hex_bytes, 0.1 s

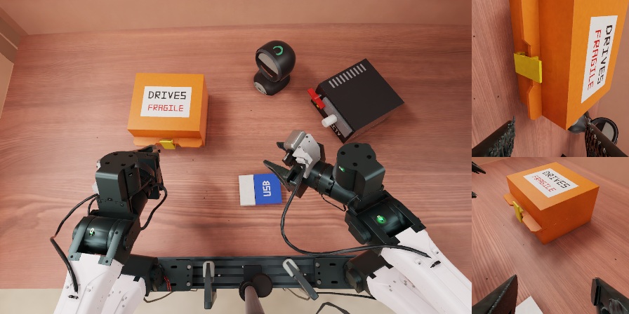R 74 579 192, -75 39 54, 59 1 81, 50. L -202 623 203, 2 65 76, 5 -76 65, 49. Camera 787, -2 95 31, 100 2 0

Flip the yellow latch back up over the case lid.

done
